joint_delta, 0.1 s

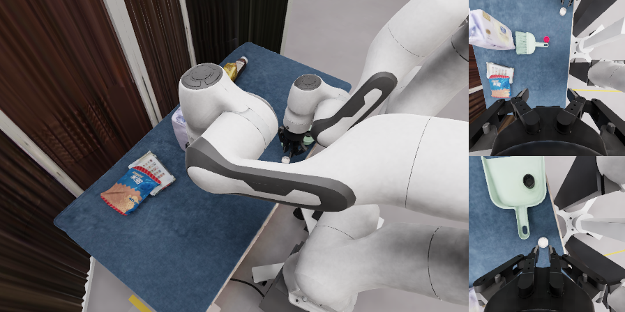R joints 7 -13 34 -172 22 159 80, 255 -77 73, -1 1 -100, -96 27 1, 22. L joints 0 -41 1 -154 0 114 44, 329 255 299, 1 -1 -100, -100 -3 -1, 85. Camera 75 522 936, 32 -45 -83, -81 -58 0

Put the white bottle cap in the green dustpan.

R498503512500487506511500
